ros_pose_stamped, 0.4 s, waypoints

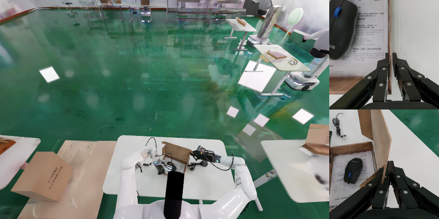R 515 -193 208, 45 73 -52, 85 -52 0, 0. L 395 37 41, -6 -23 -97, -94 35 -3, 6. Camera -68 36 1406, 68 0 -73, 0 -100 1
right_pose: {position: {x: 0.5147, y: -0.1933, z: 0.2085}, orientation: {x: -0.759, y: -0.426, z: -0.430, w: 0.240}}
right_gripper: {position: 0.0000}
left_pose: {position: {x: 0.3954, y: 0.0369, z: 0.0413}, orientation: {x: 0.563, y: -0.818, z: 0.080, w: 0.090}}
left_gripper: {position: 0.0063}

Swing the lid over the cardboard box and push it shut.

right_pose: {position: {x: 0.4933, y: -0.1875, z: 0.2121}, orientation: {x: -0.747, y: -0.449, z: -0.421, w: 0.252}}
left_pose: {position: {x: 0.3969, y: 0.0397, z: 0.0743}, orientation: {x: 0.562, y: -0.818, z: 0.081, w: 0.091}}
left_gripper: {position: 0.0652}
